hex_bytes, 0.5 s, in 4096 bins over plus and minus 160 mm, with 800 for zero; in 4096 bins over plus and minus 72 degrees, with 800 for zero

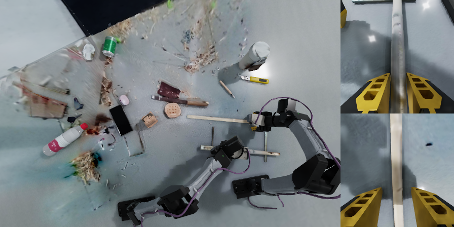R 474 899 56, -34 94 3, 9 0 100, 52. L 338 891 -96, 58 82 -5, -9 0 -100, 26. Camera 913, 1 99 11, 100 -1 0

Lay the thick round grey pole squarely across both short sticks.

8087EA8108088048017BF7FB7FA8008067FA7FBFFF
